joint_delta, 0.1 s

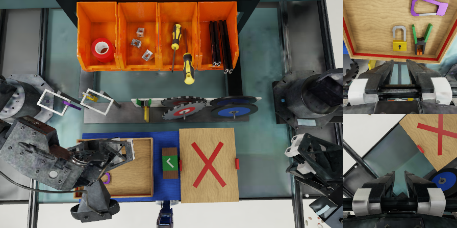R joints 49 -25 28 -1 72 0, -209 -285 241, -20 17 -96, 66 76 0, 20. L joints -30 5 12 9 79 51, -147 147 159, 17 2 -98, -12 99 0, 24. Camera -147 -6 682, 16 -2 -99, -2 -100 2

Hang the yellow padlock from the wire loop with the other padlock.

L500501503500496499516
